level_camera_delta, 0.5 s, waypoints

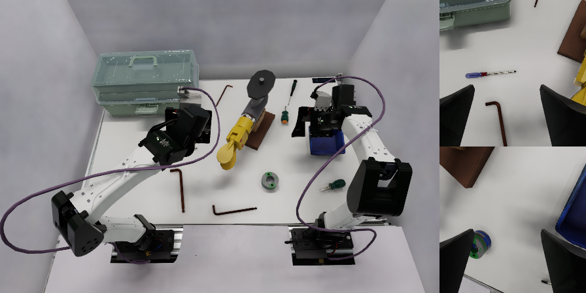R 288 804 516, -38 80 47, 92 34 17, 81. L -113 687 470, -2 51 86, 99 11 -4, 81. Camera 946, -2 87 50, 100 2 0

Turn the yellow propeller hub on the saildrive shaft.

L667521523492520564500
